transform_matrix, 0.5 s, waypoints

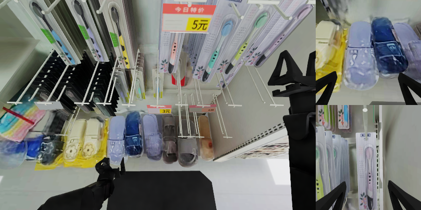R 480 -307 833, 94 -1 34, -1 -100 -1, 68. L 353 266 222, 85 0 -53, 0 -100 0, 99. Base. Camera 220 24 1056, 50 -1 -86, -1 -100 0
right matrix: -0.342 -0.009 0.940 0.480 -0.011 -1.000 -0.013 -0.307 0.940 -0.015 0.342 0.833; gripper: 0.068
left matrix: 0.529 0.004 0.849 0.353 0.002 -1.000 0.004 0.266 0.849 -0.001 -0.529 0.222; gripper: 0.099
base: 0.000 0.000 0.000

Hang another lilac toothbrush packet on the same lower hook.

right matrix: -0.340 -0.007 0.940 0.568 0.003 -1.000 -0.007 -0.307 0.940 0.000 0.340 0.838; gripper: 0.069
left matrix: 0.529 0.005 0.849 0.353 0.002 -1.000 0.005 0.266 0.849 -0.001 -0.529 0.222
base: 0.000 0.000 -0.001
